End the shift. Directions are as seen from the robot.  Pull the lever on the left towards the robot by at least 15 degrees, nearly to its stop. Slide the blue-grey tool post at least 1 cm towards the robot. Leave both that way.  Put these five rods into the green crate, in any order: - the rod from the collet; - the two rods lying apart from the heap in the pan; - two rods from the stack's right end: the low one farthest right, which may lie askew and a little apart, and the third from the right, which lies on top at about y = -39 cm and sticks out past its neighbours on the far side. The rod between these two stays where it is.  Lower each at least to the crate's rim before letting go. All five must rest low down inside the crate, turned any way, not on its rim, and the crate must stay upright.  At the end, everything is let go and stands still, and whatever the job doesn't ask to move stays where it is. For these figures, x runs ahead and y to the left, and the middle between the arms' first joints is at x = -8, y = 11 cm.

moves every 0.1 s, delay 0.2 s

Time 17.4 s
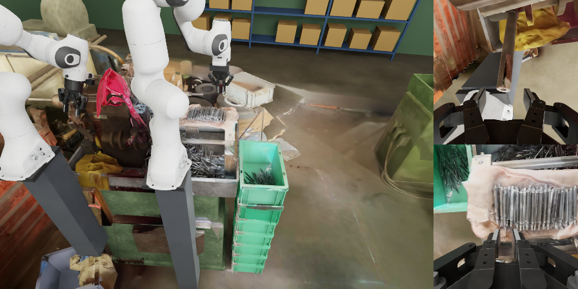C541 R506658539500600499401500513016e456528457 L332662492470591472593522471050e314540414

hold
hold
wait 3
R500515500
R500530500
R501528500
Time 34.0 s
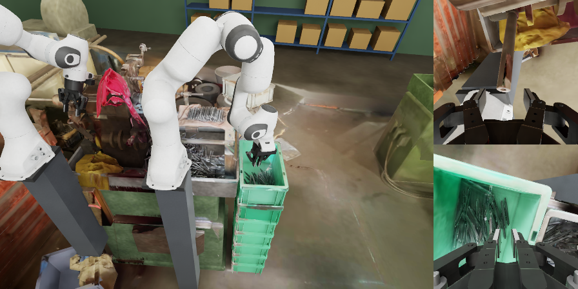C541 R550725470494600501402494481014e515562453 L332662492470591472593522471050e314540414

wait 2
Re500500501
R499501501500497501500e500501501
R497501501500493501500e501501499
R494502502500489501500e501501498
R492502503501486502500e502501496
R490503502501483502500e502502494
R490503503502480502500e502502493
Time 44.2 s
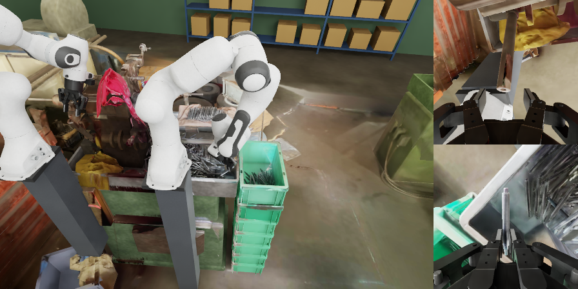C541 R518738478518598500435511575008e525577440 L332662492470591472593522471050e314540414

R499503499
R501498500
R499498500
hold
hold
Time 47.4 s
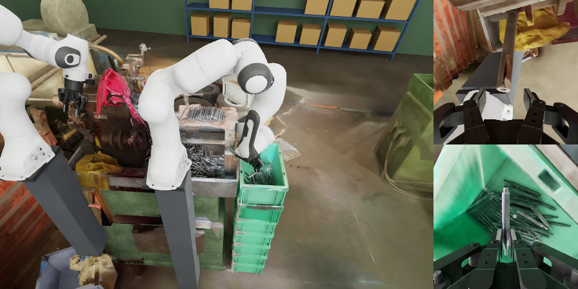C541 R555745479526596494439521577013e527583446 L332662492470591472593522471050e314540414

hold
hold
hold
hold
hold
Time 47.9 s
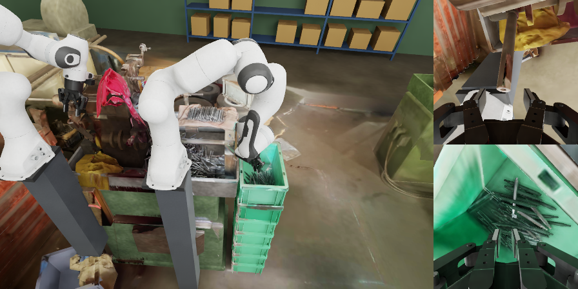C541 R555745479526596494440521577016e527583446 L332662492470591472593522471050e314540414

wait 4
R488482499500496502500
R475464497500492503500
R466463496499491503500
R466477497499491503500
R465492500500491504500
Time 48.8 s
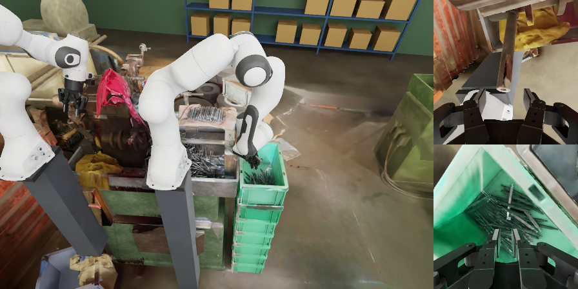C541 R548737478523597496433519572016e524577446 L332662492470591472593522471050e314540414

R466493499501491504500
R466491498501491503500
R464494499501491503500
R479497500500495502500
R480499501500494501500
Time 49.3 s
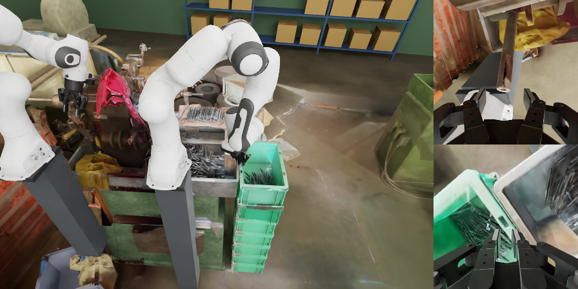C541 R530732478516599500420513559016e520569446 L332662492470591472593522471050e314540414

R474499502501491502500
R461500501502490504500
R479500499501495502500
R482503502501493501500
R474506505502489503500
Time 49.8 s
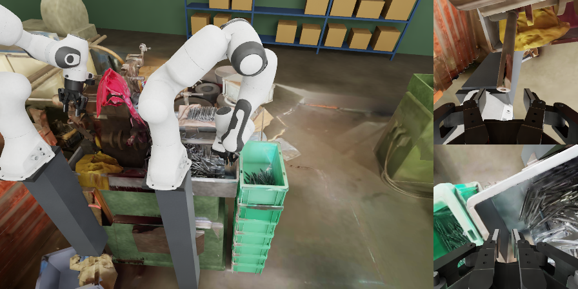C541 R514732478509600503412507547016e521569446 L332662492470591472593522471050e314540414

R467508505502489504500
R476516506503488503500
R481521509504485503500
R487518508503491503500
R495521508502493502500
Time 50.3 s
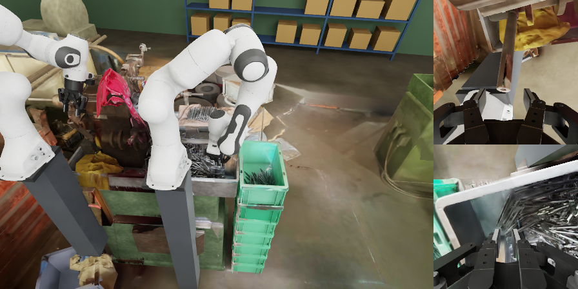C541 R503736481503600508404501529016e523574447 L332662492470591472593522471050e314540414

R500524509502491502500e510529497
R496532511502492503500e511538499
R497523506502496502500
R501514503
R503511504501498499500
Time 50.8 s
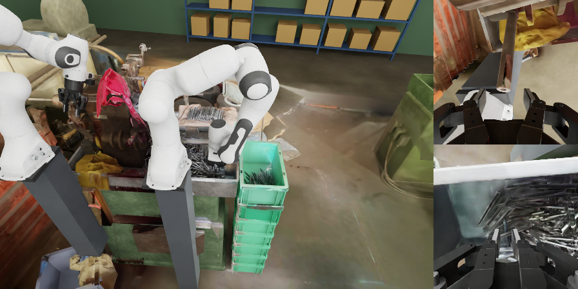C541 R499750485496599511401495514016e528590447 L332662492470591472593522471050e314540414

R500515505
R500515504
R501510502500499500500
R502507502
R500507503
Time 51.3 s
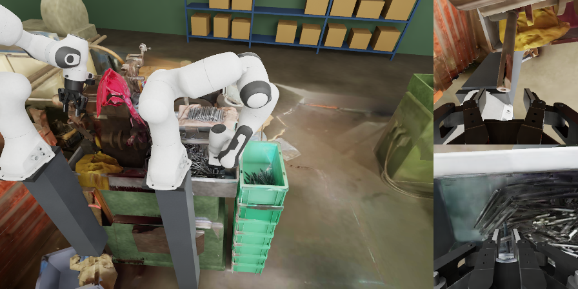C541 R499756487496599512401495512016e530597447 L332662492470591472593522471050e314540414

R500508503
R500507502501500500500
R501507501
R501504501
Re500501503
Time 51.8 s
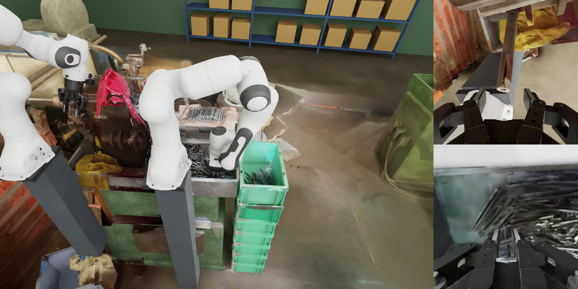C541 R499760488496599512401494511016e530601448 L332662492470591472593522471050e314540414

Re500499504
hold
R501498501
R501498500
hold
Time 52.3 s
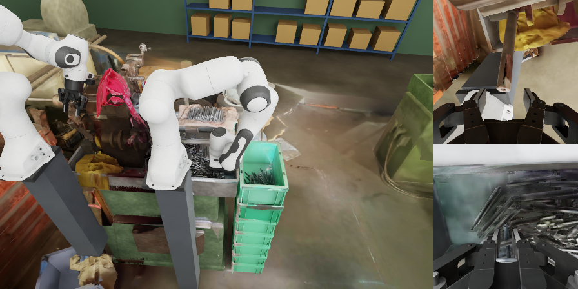C541 R499761488496599512401494511016e530602449 L332662492470591472593522471050e314540414

hold
hold
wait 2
R500504501499497500500
R499508502498495500500
R499511502499497500500
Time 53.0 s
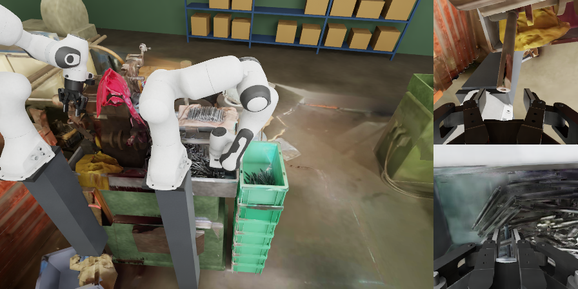C541 R499761488496599513401495510016e530602449 L332662492470591472593522471050e314540414

R499511503
R500509500
R500508499
R499507501
R499508502
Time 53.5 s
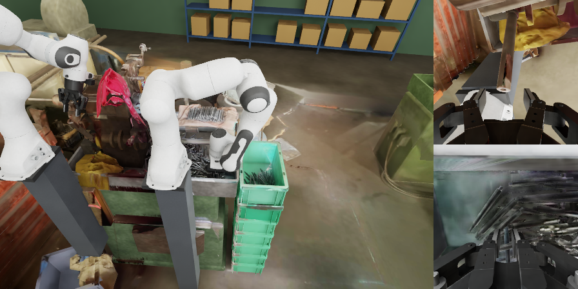C541 R499765488496599512400495507016e530605452 L332662492470591472593522471050e314540414

R500508502
R500508502
R500508501
R500508501
R499508501e499507506
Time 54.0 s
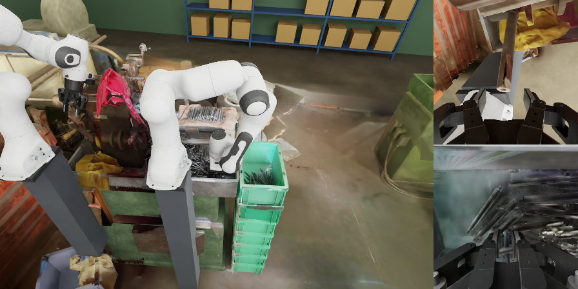C541 R499768489496599512400495507016e530608452 L332662492470591472593522471050e314540414

R499508501
R499508501
R500508501
R499508500
R499508501
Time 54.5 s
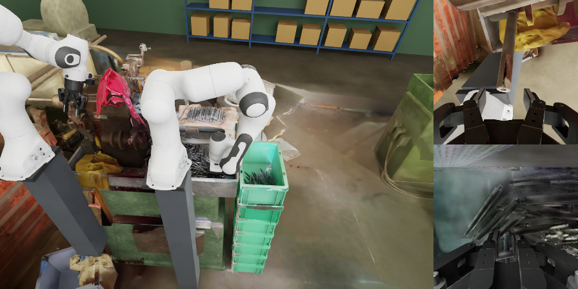C541 R499771489496599511400495507016e530611453 L332662492470591472593522471050e314540414

R499507501
R500507501
R500507501
R499507501
R499506501
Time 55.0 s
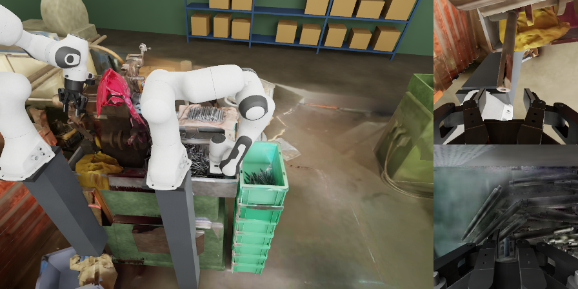C541 R499774489496599512400495507016e530614453 L332662492470591472593522471050e314540414

R498506501
R497505500
R497504500
R497503500
R497503500
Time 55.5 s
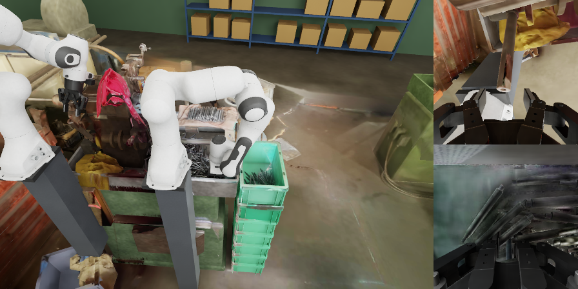C541 R499775489496599512400495507016e530615454 L332662492470591472593522471050e314540414

R496503500
R497503500
R497502500
R497502500
R497502500
R497502500
R497502500
R497502500
R497502500
R497502500499500501495
R497502500499500502495
R497502501
hold
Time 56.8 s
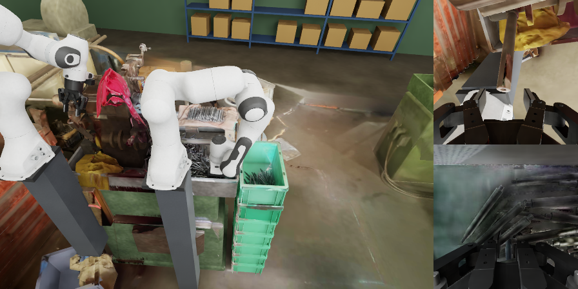C541 R499775489495599511400494507011e529616454 L332662492470591472593522471050e314540414

hold
hold
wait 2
R499500500500500501489
R499501500500500501489
R500500500500500501491
